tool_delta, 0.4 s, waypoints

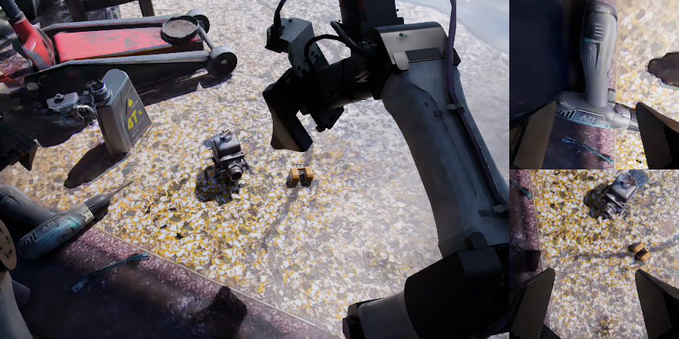R 57 450 462, -64 66 39, 53 1 85, 87. L -473 613 475, -37 91 19, 47 1 88, 87. Camera 750, 0 77 63, 100 0 0

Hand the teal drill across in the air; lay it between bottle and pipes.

R500500500500500500501 L498499502501499501501
